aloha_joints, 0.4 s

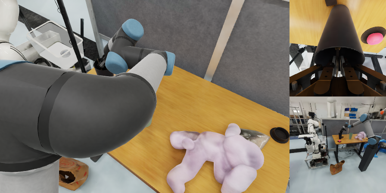R joints -159 -52 82 -128 -52 103, 578 526 165, -12 61 -78, -98 -19 0, 8. Camera 164 -8 760, 49 35 -80, 57 -82 -1
[-2.778, -0.910, 1.430, -2.229, -0.908, 1.795, 0.09]

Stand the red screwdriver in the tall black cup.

[-2.779, -0.909, 1.435, -2.233, -0.907, 1.794, 0.00]
